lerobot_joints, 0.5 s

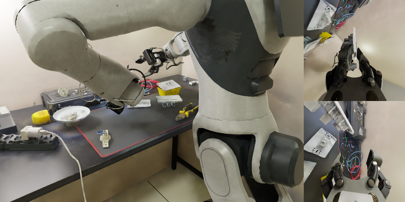R joints 23 -63 -41 -114 -47 22 22, 443 43 163, 58 63 -52, 67 1 74, 76. L joints 60 -12 -10 -128 -105 -40 -4, 352 176 152, 84 -50 -18, 50 63 59, 9. Camera -419 628 420, 74 -56 -38, -61 -80 0
{"right_j1.pos": 22.5, "right_j2.pos": -62.9, "right_j3.pos": -41.3, "right_j4.pos": -114.2, "right_j5.pos": -47.1, "right_j6.pos": 21.8, "right_j7.pos": 22.5, "right_grip.pos": 63, "left_j1.pos": 60.0, "left_j2.pos": -12.5, "left_j3.pos": -9.6, "left_j4.pos": -128.1, "left_j5.pos": -104.6, "left_j6.pos": -39.8, "left_j7.pos": -4.3, "left_grip.pos": 7}

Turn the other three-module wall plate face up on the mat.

{"right_j1.pos": 20.0, "right_j2.pos": -69.3, "right_j3.pos": -32.9, "right_j4.pos": -113.6, "right_j5.pos": -30.9, "right_j6.pos": 23.1, "right_j7.pos": 36.2, "right_grip.pos": 63, "left_j1.pos": 73.6, "left_j2.pos": -8.8, "left_j3.pos": -9.2, "left_j4.pos": -133.9, "left_j5.pos": -68.8, "left_j6.pos": -47.0, "left_j7.pos": 19.4, "left_grip.pos": 0}
